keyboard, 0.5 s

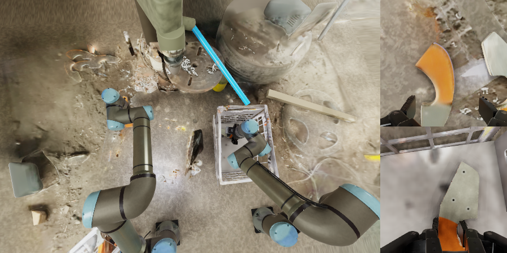R 349 1084 167, 0 100 0, 12 0 99, 31. L -336 1048 302, 0 100 0, -74 0 67, 88. Camera 1113, 5 98 21, 100 -6 0

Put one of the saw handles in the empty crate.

R> f1 z27
